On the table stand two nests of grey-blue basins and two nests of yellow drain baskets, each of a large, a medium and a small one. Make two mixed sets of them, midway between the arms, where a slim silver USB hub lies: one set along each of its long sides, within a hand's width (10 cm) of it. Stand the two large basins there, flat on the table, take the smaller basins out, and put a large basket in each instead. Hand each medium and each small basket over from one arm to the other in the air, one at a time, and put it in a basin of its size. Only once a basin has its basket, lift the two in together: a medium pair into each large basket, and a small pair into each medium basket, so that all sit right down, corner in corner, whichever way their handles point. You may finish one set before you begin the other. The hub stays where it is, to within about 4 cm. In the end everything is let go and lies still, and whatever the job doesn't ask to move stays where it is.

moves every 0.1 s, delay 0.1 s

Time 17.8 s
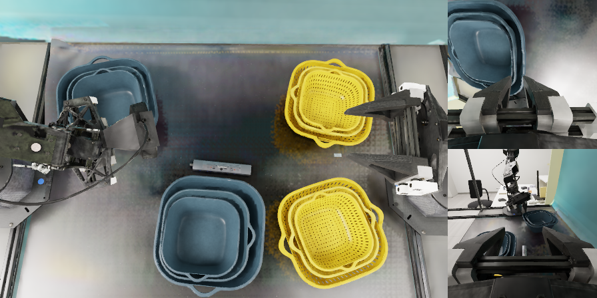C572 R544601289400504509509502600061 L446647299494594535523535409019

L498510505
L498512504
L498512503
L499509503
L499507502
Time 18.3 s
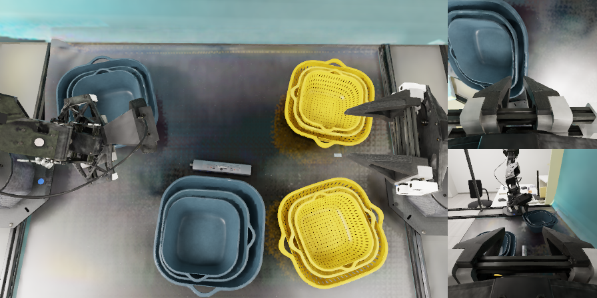C572 R544601289400504509509502600061 L446649301494594534525534409019

L499506502
L499506502
L499506502
L499504501
L499502501
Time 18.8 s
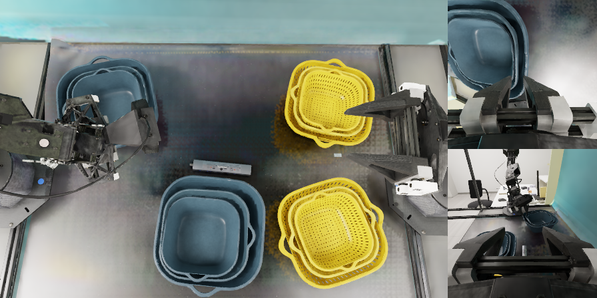C572 R544601289400504509509502600061 L446650301492594534524535410019

hold
hold
hold
hold
L499504503501501500532
L499507506502503499532
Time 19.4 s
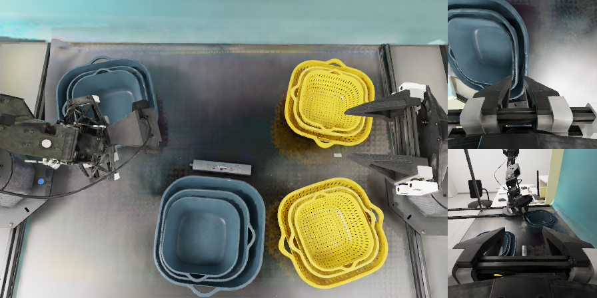C572 R544601289400504509509502600061 L446651302492593535524536410025

L498516509502502500519
L497521510
L498517507
L498515507
L498515506
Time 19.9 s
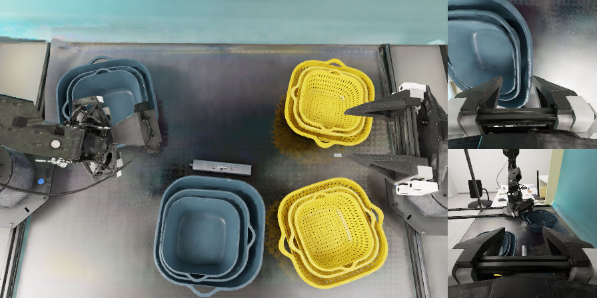C572 R544601289400504509509502600061 L445658305492593536522537410050

L498514506
L498512505
L499510503
L499509503
L499508503
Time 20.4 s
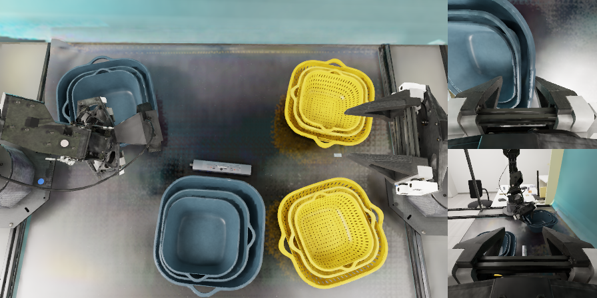C572 R544601289400504509509502600061 L444662307492593536522537410050

L498508503
L499508503
L499505502
L499503501
hold
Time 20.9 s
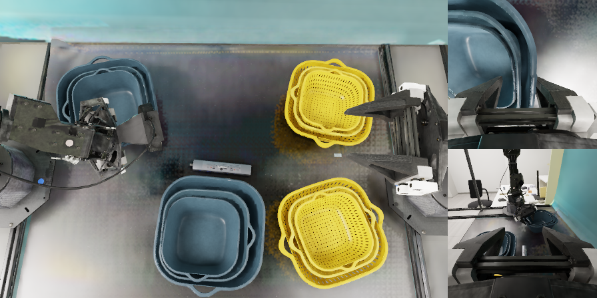C572 R544601289400504509509502600061 L444665308492593537522537410050

hold
L500500497500500500460
L500500494500500500460
L501500491500500500464
L502500489500501500484
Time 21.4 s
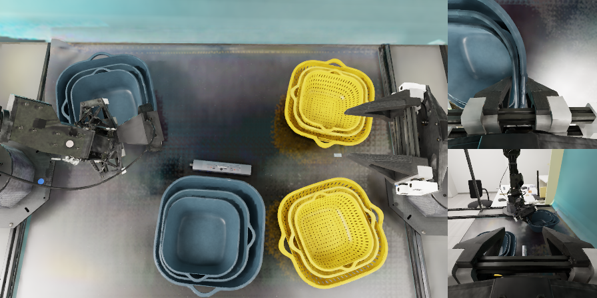C572 R544601289400504509509502600061 L444665308492593537523537410013

L502500490500501500492
L503500491500501500492
L502500494500501499492
L503499495
L502499496
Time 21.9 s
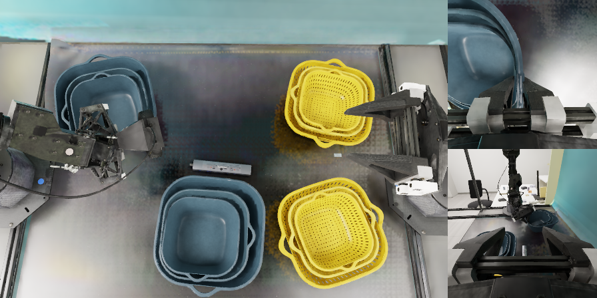C572 R544601289400504509509502600061 L444666305492592537523538410009

L502499496
L502493496
L502487496
L503480498
L505476499
L506481499
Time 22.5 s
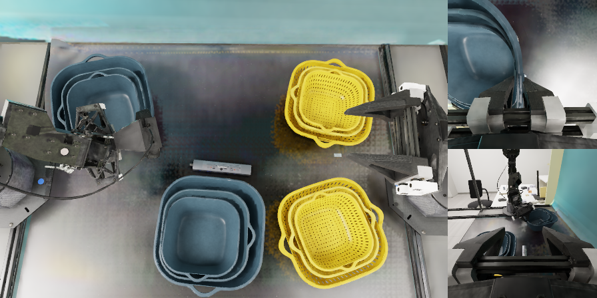C572 R544601289400504509509502600061 L443663305491593537522538410009

L506488499
L506493499
L506494499
L506494500
L506494500
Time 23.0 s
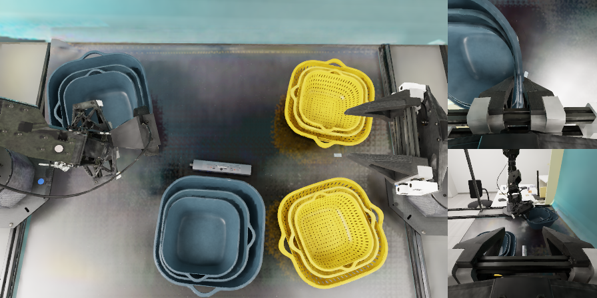C572 R544601289400504509509502600061 L443660305491593537523538410009

L505496499
L503498499
L502499500
hold
hold
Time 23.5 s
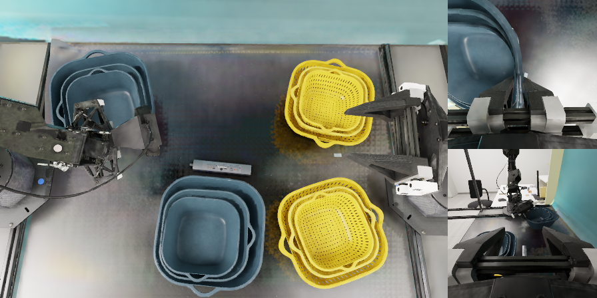C572 R544601289400504509509502600061 L445659304493593537522537410009

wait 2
L504497500
L509494500500501500492
L522494501499503501492
L533497501499505501492
L533499501499504501492
L534500502500504501493
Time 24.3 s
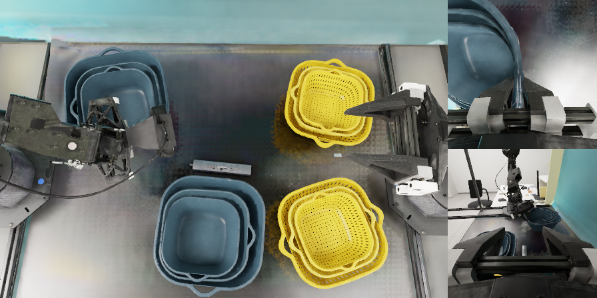C572 R544601289400504509509502600061 L454656304495593537518537409009

L537501502500505501492
L535501502500505500492
L536501502500504500492
L539501502500505500493
L534502502500504501493
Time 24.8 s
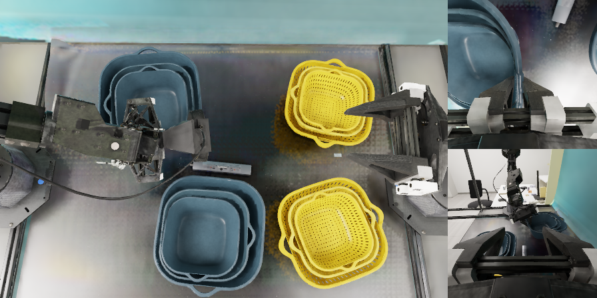C572 R544602289400504509509502600061 L470656304498593537510537408009

L535502502499504500492
L537502502499504500493
L531501503499504500493
L532502503500504500493
L536502503500504500493
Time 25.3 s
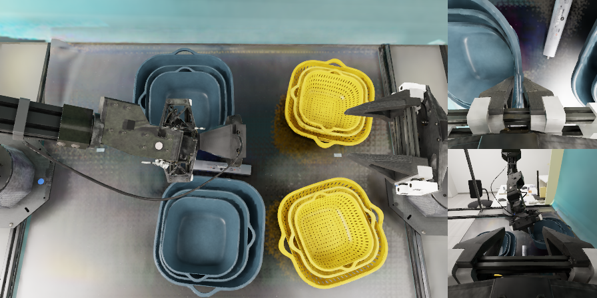C572 R544602289400504509509502600061 L485657304500593536502536407009

L529501502500503499493
L527502502499503499492
L526503502499503499493
L525503503
L519501502500501500493
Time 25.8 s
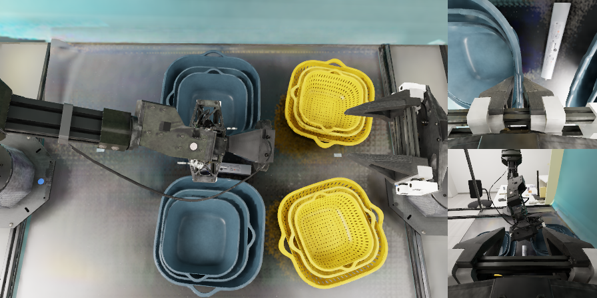C572 R544602289400504509509502600061 L498659305502593536495536407009

L513504503500501500493
L509506503
L507507502499501499493
L507504503
L504504503
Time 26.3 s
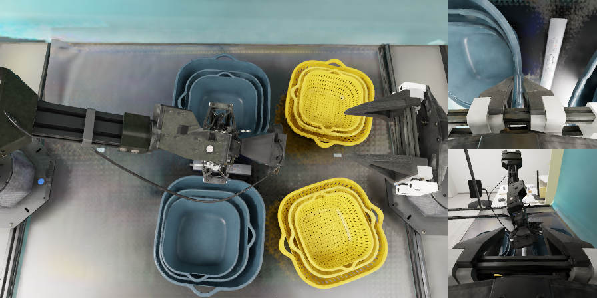C572 R544602289400504509509502600061 L502662305502593536493536407009

L503505503
L502506502
L501506502
L500504502
L499503502
